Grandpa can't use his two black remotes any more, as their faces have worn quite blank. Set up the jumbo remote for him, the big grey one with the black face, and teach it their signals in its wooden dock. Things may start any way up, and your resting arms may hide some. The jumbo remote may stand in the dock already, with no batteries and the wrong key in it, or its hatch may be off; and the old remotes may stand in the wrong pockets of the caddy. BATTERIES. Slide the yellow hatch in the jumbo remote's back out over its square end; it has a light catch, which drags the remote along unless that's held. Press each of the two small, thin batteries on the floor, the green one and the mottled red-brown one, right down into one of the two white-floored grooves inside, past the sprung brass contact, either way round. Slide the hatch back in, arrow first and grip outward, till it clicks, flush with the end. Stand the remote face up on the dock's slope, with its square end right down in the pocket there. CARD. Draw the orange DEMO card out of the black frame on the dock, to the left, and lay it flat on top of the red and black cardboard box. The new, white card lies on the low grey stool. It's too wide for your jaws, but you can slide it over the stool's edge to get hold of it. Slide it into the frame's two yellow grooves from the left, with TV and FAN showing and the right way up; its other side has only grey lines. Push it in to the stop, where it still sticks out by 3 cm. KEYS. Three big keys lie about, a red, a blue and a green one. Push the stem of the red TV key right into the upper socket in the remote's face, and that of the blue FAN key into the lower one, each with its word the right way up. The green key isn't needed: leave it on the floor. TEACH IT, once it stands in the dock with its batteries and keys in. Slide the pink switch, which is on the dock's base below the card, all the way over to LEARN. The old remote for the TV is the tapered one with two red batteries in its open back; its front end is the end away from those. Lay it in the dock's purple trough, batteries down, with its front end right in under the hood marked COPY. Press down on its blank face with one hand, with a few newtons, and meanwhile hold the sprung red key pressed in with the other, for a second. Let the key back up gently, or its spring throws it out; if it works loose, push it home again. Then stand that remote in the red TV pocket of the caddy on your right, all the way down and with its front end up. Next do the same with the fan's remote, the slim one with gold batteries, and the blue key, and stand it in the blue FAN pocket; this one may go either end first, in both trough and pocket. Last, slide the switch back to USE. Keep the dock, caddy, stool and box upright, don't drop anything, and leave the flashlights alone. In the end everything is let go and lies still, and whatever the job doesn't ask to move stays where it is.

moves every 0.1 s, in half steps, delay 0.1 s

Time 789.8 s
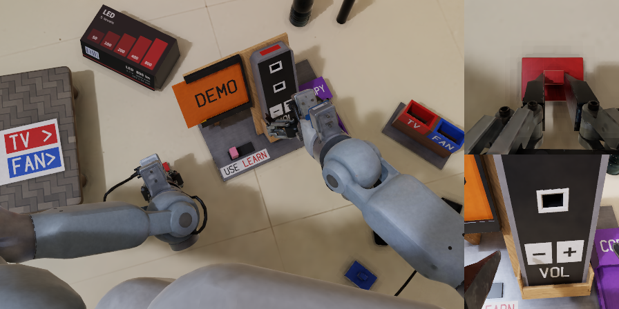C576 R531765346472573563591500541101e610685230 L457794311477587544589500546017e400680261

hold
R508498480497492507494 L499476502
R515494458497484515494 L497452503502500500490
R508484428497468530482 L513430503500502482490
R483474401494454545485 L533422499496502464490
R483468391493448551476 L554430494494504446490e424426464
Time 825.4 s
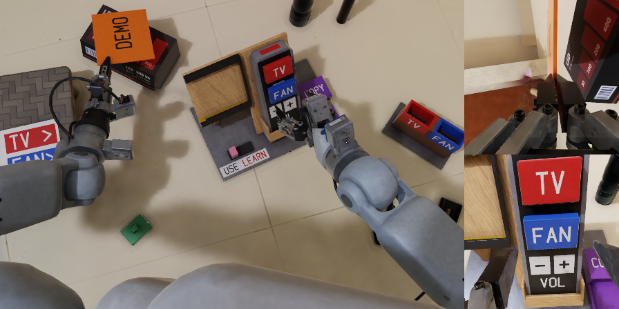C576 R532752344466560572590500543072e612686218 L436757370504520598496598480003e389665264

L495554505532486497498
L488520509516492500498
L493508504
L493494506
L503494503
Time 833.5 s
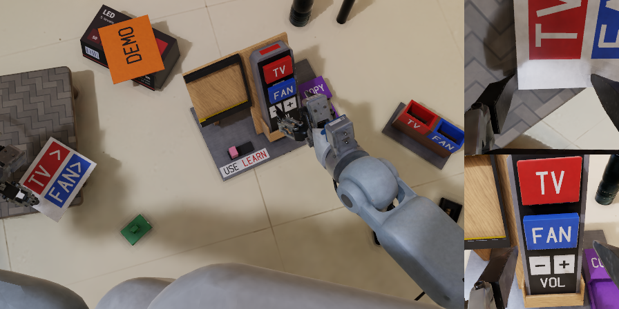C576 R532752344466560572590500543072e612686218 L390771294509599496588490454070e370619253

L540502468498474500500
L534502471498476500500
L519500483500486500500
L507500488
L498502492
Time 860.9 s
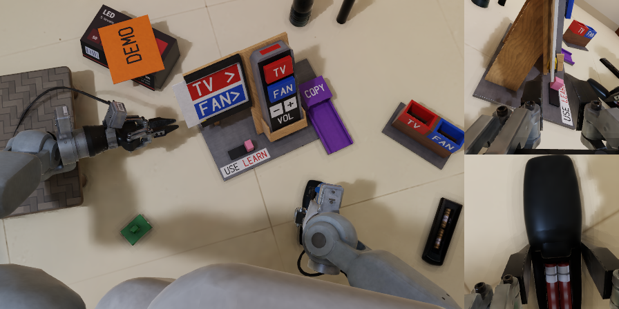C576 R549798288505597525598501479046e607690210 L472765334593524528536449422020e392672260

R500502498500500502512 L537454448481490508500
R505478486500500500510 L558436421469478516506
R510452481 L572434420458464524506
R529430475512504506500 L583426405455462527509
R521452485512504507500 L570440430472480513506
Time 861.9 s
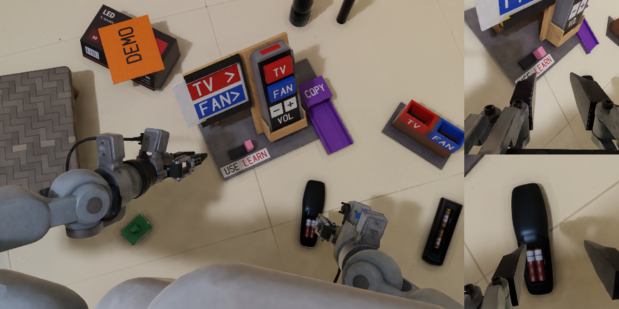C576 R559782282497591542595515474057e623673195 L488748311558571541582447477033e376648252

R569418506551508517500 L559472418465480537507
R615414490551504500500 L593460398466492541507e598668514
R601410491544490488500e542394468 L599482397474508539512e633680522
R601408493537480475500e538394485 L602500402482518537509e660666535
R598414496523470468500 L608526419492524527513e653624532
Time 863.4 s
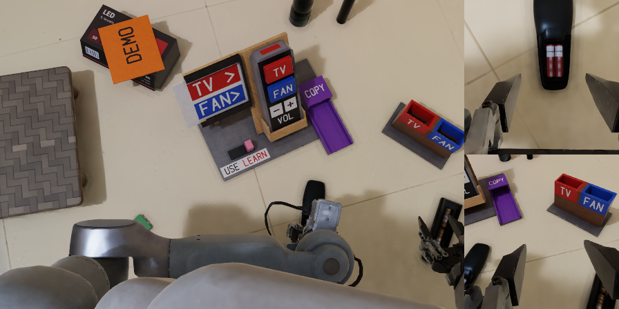C576 R600746280492561579600501510057e643623190 L545781276507597525598498479061e449702257

R499496502 L501510504
L497502505
hold
hold
hold
hold
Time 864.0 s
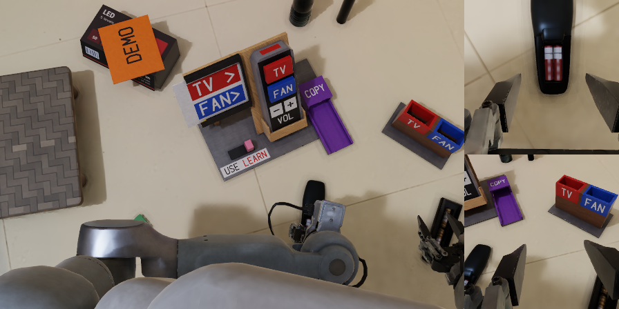C576 R599745281491560579600501510057e643623190 L546783276505597525598500479061e452702256

hold
L502522508500498500500
L503542514500494500500
L501548514
L501544514
L503540514502498500500
L503538512
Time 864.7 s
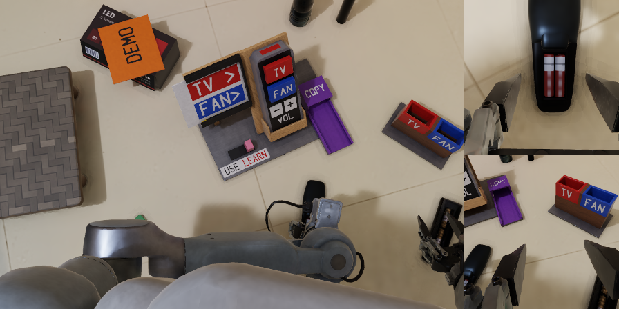C576 R599745281491560579600501510057e643623190 L547792279505596526598499482061e454702256

L503526503
L501516504
L502506501500500498460e501496512
L502500500500500498460e497496513
L500498502500502500460
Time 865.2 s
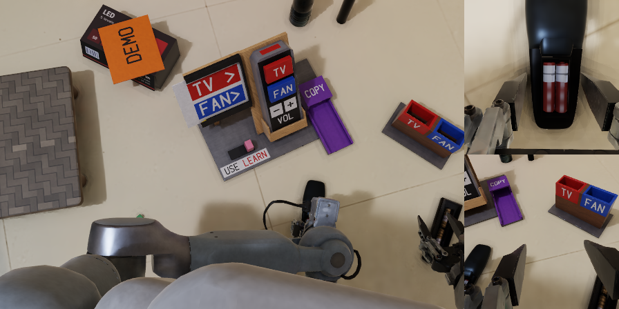C576 R599745281491560579600501510057e643623190 L547797280506596526598499483047e456702257

L504498499500502500460
L502498500500500500460
L501498498500500500460
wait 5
R510486500494502512500 L499476502500500498490
R522472497489504523500 L495452505
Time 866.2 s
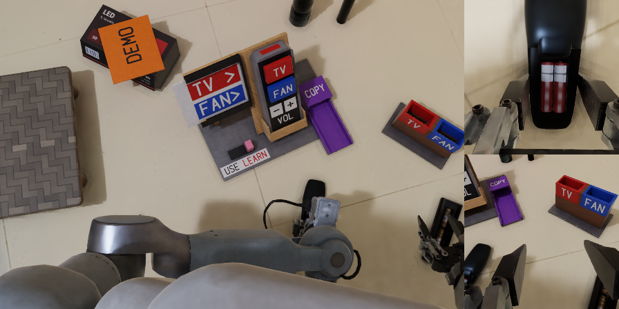C576 R599745280490561579599504509057e643621191 L547796280506596526598499482043e454701258

R524456505483508541500 L488432511492494481490
R510450508479512560500 L485420516484488467490
R493452514479512567507 L478426521476484452490
R483464514477512569507 L493432512471482439490
R459480520478514571508 L481438515471480437490
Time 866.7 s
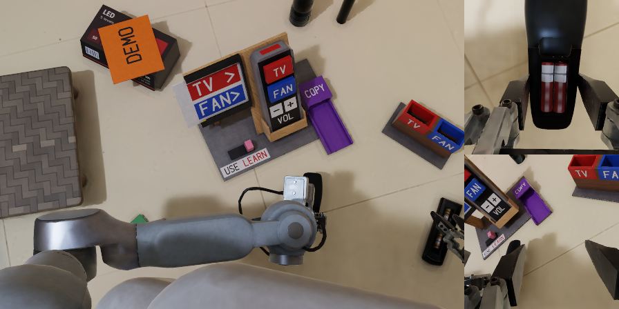C576 R599735280465564568585553494060e643606196 L545781282531594514595470493043e434698259

R446496523478514571500 L484438512469482437490
R419516523476514571505 L483440514469482439490
R411528525475514569500 L486442518469482439490e425466450
R393538525476512565500 L483444514469482439490e445474449
R389550526477510561500 L479448515467480440490
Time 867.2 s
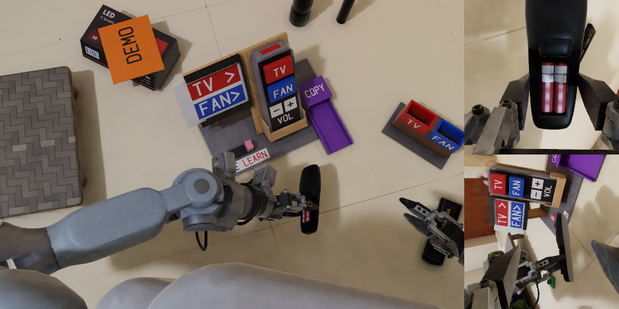C576 R579737284435546561533589468068e642626191 L544763284579562498560423522043e407689250

R389550526480508554500 L479450515468482442490
R399552526480508546500 L483448514470482443490
R426538519487506534500e457596500 L484462512478486460490
R449526512493504522500e468564505 L487476507483490473490e496494517
R481514506496502509500 L494486508492496485490e495492524
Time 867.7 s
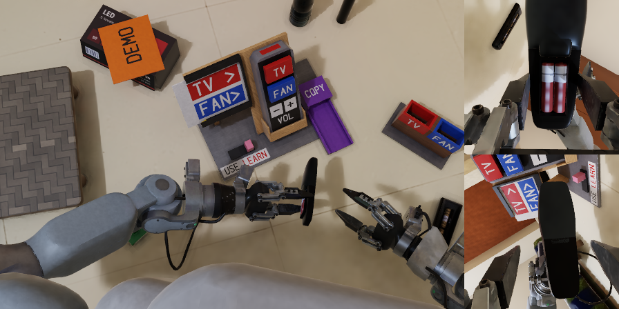C576 R553748289424525560492588453068e632657188 L541748287599517501515413548043e403687244

R495506503 L496504501
R500502502
hold
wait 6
R483504516500498502500
R465510533502496501500
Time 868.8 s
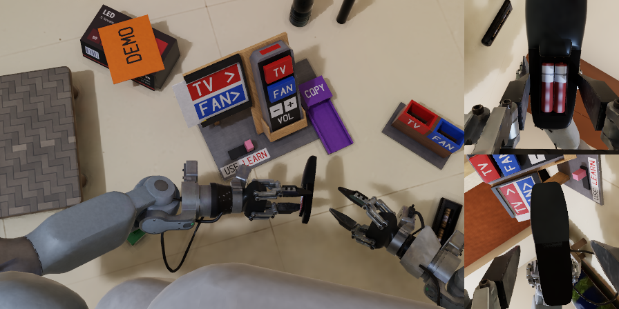C576 R551749290423524559490587451068e631661189 L540747287599514501511414549043e402686246

R458508539504496501500
R462510531504496501500
R469510526e494520534
R472512523e500512535
R483508516
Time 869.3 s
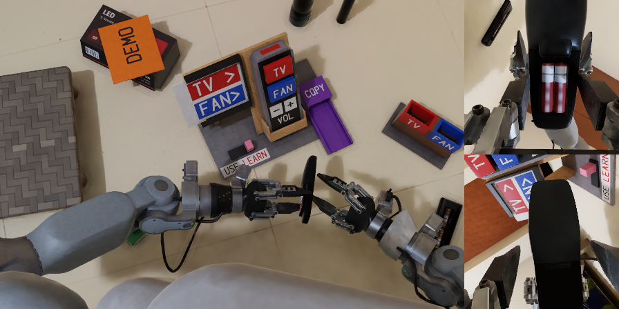C576 R542752298421522558490588453068e627669195 L540747287599514501511414549043e402686246

R488506509
R497504505500500498460
R500502502500500498460
R502498501500500500460
R502500501500500500460
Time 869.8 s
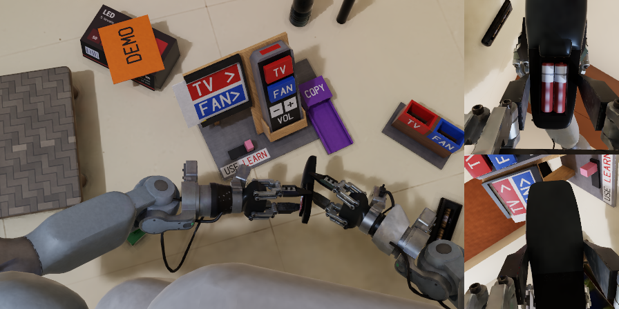C576 R539753299421522557491588453051e626671197 L540747287599514501511414549043e402686246

R502500501500500500460
R502500500500500500460
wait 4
L500500500500500500514
L500500500500500500511
L498500500500500500509
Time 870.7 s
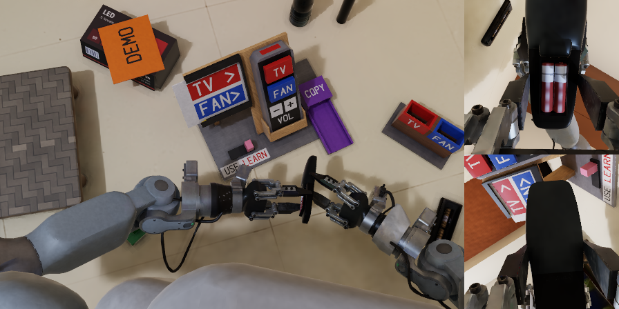C576 R540753299421522557491588453051e626670197 L541747287599514501511414549047e402686246

hold
hold
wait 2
L477498499
L454496498
R506496517506494488490 L441484503503496503500
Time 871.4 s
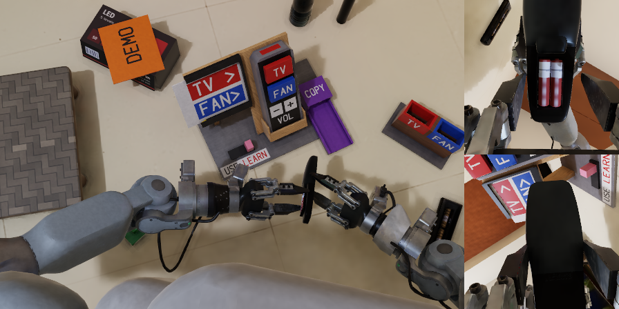C576 R540753299421522557491588453051e627670198 L538746287599513502511414549053e400684246

R512492532513490476490e519482528 L440470508507496504500e441440518
R524492552521482460490e524474542 L466470547520482522485e445440519
R526506551523472447490 L493484584531468544485
R531512561526470443490 L513470589533466546477
R531516563527470440490 L515472589533466546484
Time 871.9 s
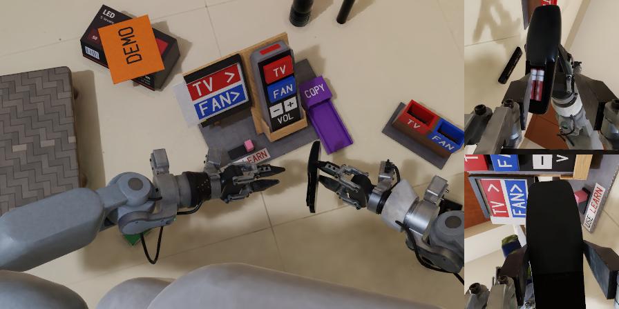C576 R544755308422541548528590467051e630667205 L527744302591535523525411537038e390674248

R531526561527468440490 L512478596533464546478
R527534562527468440490 L513476598533464546485
R531546561525470441490 L509482599532464548484e582572518
R531552561525470441490 L507484599532464548490e606578524
R533562560525468439490 L500486597531464546490
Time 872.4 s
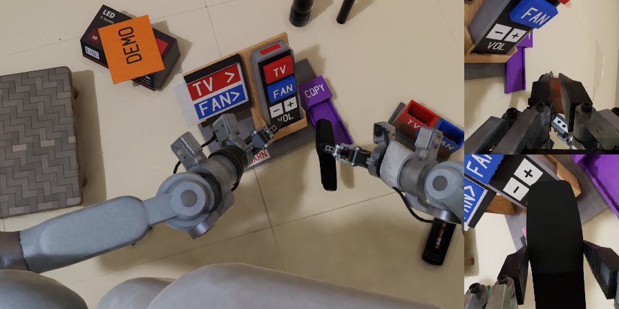C576 R552766322442570541578563503051e629667218 L527741329553556564556421523007e402685251

R534570558527468438490e479512569 L493492592531466546500
R536572555525470441490e474512566 L495496567523474536500
R537574551524472443490 L496500546514482525500e573532495
R528554543519480459490 L495502524507492513500e541524474
R523540528512486471490 L495510503
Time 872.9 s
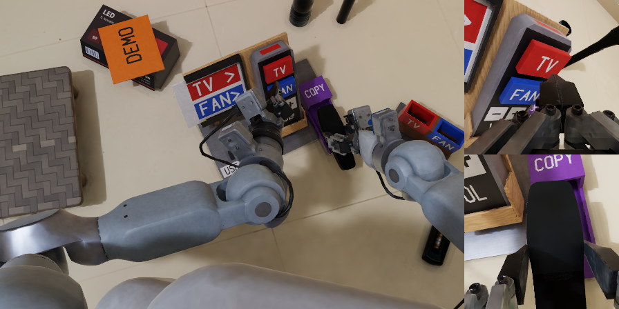C576 R561783336472584547592511536051e623671233 L526737347518550585574436522000e425696257

R518520516507494484490 L494508499
R506506507 L498504500
R505500503 L498504499
R503500503
R503500503
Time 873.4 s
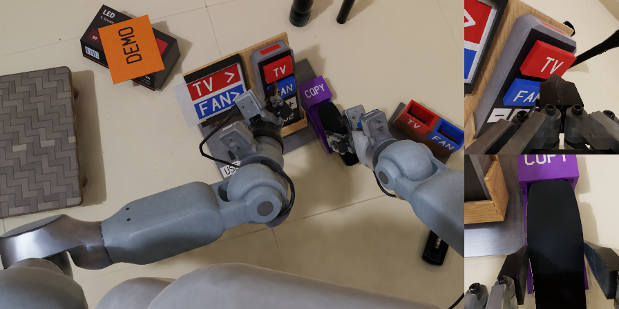C576 R563787338478584549591500541051e621673237 L525738347517551584574437523000e426697255

R503500503
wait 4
R500516500
R498532500
R492534510
R489528521
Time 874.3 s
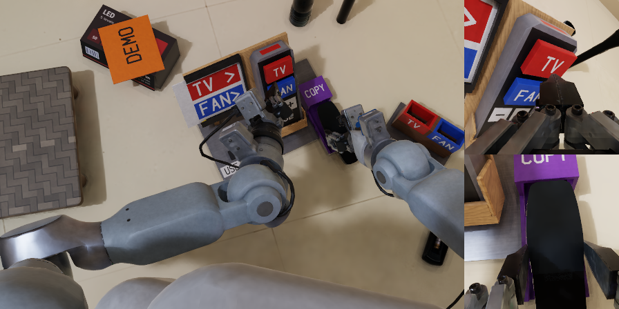C576 R562790340478584550591500541051e619674238 L525738347517551584574437523000e426697255

R484512539
R484502547
R482498547
R485500541
R493502530
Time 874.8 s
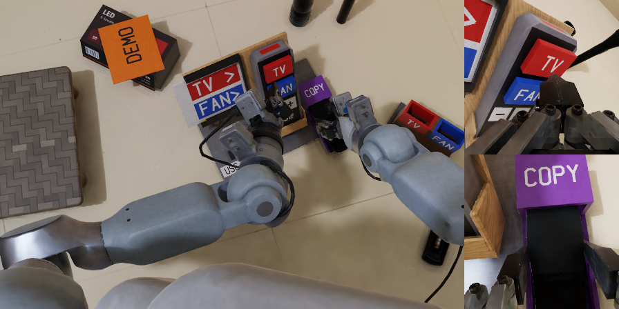C576 R557793349478584549591500541051e612677245 L525738347517551584574437523000e426697255

R495502522
R499504513
R498504509
R499502504
hold
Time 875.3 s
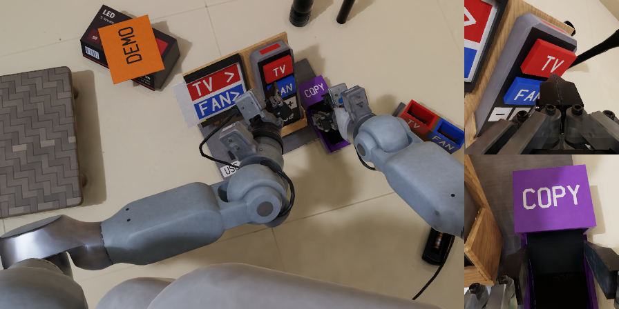C576 R556793354478584550591500541051e609678249 L525738347517551584574437523000e426697255

hold
hold
R502502500500500500514
R502502500500500500511
R502500500500500500509
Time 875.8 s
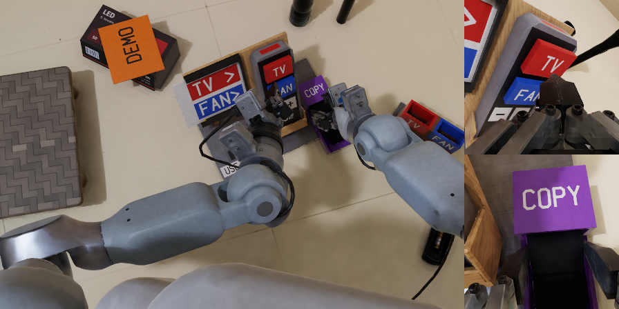C576 R556794354478584549591500541055e608678249 L525738347517551584574437523000e426697255

hold
hold
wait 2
R503486493
R504470489
R506474482500500500482 L506510515
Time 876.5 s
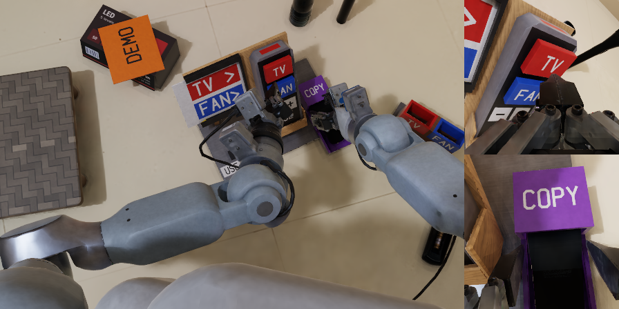C576 R557792353478584549591500541060e610677248 L525738347517551584574437523000e427698255

R506482480500498502482 L509520531e527510494
R507496476498498500467 L510524541e534512494
R509508475498500500476 L507528537500496502500
R500514484498500500485 L504522526
R500520490 L505512519
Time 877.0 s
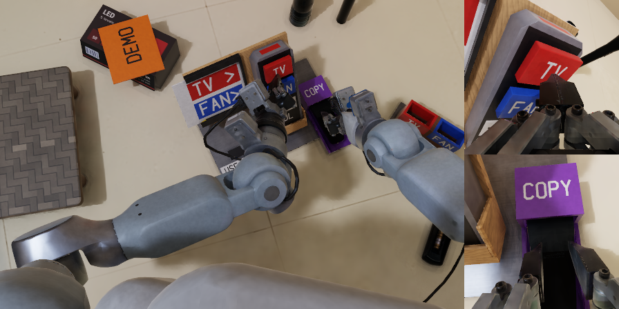C576 R559789349478584549591500541025e614675245 L527743354516550585574437524000e432699255

R499518496 L500506516
R497518497 L499506513
R499514496 L498504511
R499508494 L498504509
R500508492 L497502507
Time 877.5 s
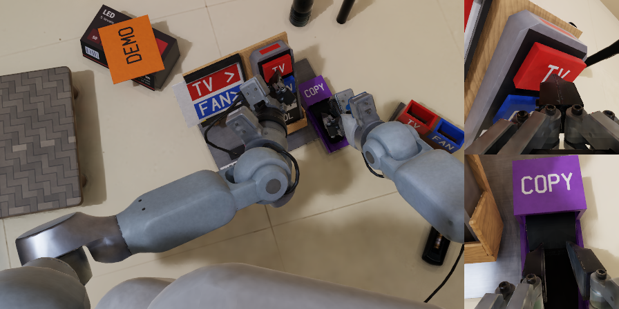C576 R559791349477584550591500541023e613676245 L527745357516550585574437524000e433699256

R500508492 L499502504
R500508492 L499502504
R500508492 L499502504
R500508492 L499500504
R501508494 L497502503
R499508494 L497502503
R499508494
R501508494
R500508492
R500508492
R501508494
R501508494
R500508492
R500508492
R500508492
R500508492
R501508494
R501508494
R500508492
R500508492
R501508494
R501508494
R500508492
R500508492
R501508494
R501508494 L498500499
R500508492 L500498498
R500508492 L501498496
R501508494 L501496494
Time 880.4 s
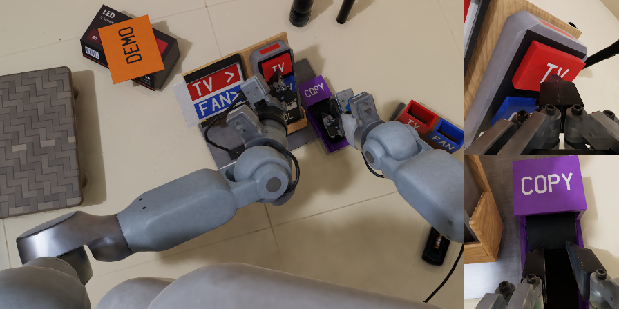C576 R559791349477584550591500541023e613676245 L527745357516550585574437524000e433699256

R499492494500498500500 L504496491
R497476495 L506494490500502498500
R497454505 L511488479
R492438520 L514482472
R499450515484502491540 L509466459
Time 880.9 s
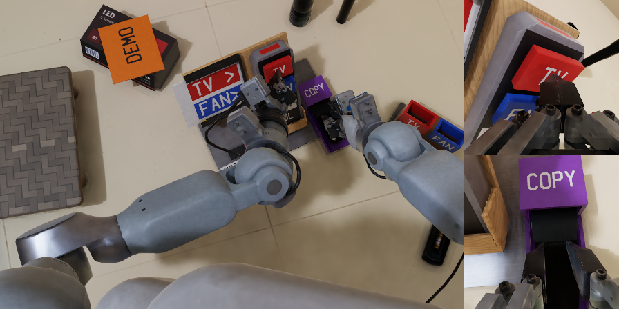C576 R558787347478585548591500542023e615674245 L527743355515551585574437524000e432699255

R507472496463502484540 L501452451501500498500
R499474504473500488533e487466567 L457440465e451492466
R504478509484500491514e496446571 L418436482e416478466
R511492504492498492505 L399436497
R509492510 L411438496
